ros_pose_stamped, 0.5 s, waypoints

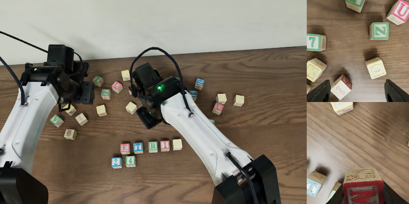R 441 -22 104, 19 12 -97, 54 -84 1, 30. L 525 202 117, 32 -6 -94, -14 -99 2, 57. Camera 168 -15 749, 45 -2 -89, -7 -100 -1
right_pose: {position: {x: 0.4406, y: -0.0221, z: 0.1042}, orientation: {x: -0.954, y: -0.279, z: -0.109, w: 0.029}}
right_gripper: {position: 0.0302}
left_pose: {position: {x: 0.5250, y: 0.2018, z: 0.1167}, orientation: {x: 0.984, y: -0.066, z: 0.165, w: 0.019}}
left_gripper: {position: 0.0567}

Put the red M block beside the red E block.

right_pose: {position: {x: 0.3604, y: 0.1223, z: 0.0970}, orientation: {x: -0.696, y: -0.705, z: -0.095, w: 0.097}}
right_gripper: {position: 0.0147}
left_pose: {position: {x: 0.5770, y: 0.2768, z: 0.0880}, orientation: {x: 0.959, y: -0.144, z: 0.242, w: 0.044}}
left_gripper: {position: 0.0573}
